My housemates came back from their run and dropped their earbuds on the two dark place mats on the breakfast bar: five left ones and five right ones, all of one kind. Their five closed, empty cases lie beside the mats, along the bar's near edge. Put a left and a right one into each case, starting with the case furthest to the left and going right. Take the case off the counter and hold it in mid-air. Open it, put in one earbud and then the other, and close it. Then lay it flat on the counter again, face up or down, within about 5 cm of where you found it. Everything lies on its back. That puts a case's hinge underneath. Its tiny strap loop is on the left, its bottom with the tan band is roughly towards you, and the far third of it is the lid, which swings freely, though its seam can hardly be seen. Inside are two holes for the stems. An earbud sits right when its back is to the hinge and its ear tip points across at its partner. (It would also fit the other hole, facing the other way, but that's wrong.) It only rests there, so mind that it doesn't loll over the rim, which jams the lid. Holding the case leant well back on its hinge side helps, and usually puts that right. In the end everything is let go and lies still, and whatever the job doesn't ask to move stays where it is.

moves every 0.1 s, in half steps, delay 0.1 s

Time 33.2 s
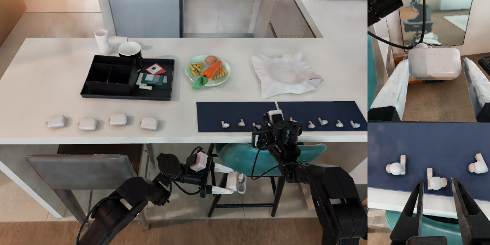C552 R568680392486542590599500516033 L538673335598492480480498402059

R500510509
R500510509
R500514509
R499516510
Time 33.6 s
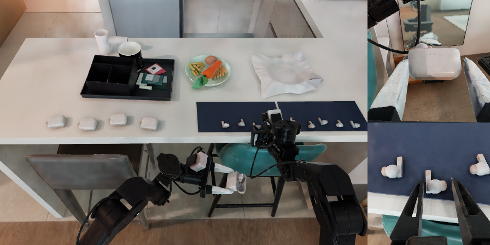C552 R568682394486542590599500515033 L538673335598492480480498402059

R498512505
R499506503500500500466
R500502500500500500466
R500502500500500500477
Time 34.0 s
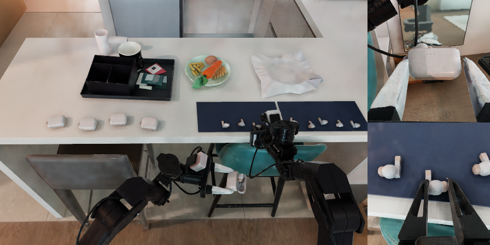C552 R568684395486542590599500515023 L538673335598492480480498402059

R500502500500500500477
R500502500500500500477
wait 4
R504474500496490497490
R506448499494482494490
R505432484493474490490
R498422471493470490490
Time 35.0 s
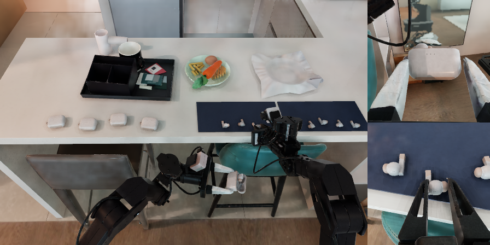C552 R567681394479547586597498525023 L538673335598492480480498402059

R491440450492470493490
R488462436492470493490
R493484449493480495490
R492488447492482493490
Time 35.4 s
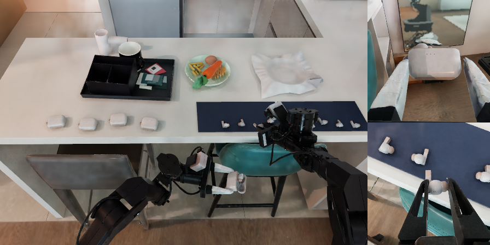C552 R565671384465553577589494545023 L538673335598492480480498402059

R487488434491474491490
R488490445493480495490
R492480447494480494490
R485484435491472491490
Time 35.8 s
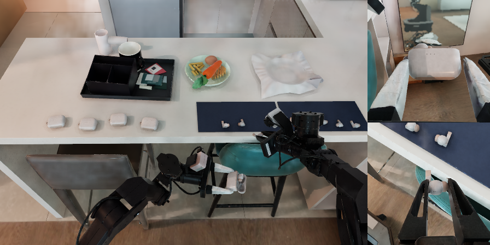C552 R562671374456560567581493559023 L538673335598492480480498402059

R490486448493480495490
R487480450495480496490
R482484437493474492490
R485484447494478494490
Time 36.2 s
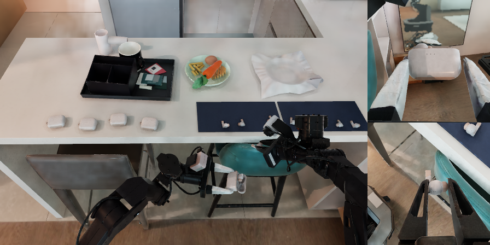C552 R559669362449566555569493572023 L538673335598492480480498402059

R484482445494478494490
R481484435492474493490
R485484447493480495490
R485482447493478495490
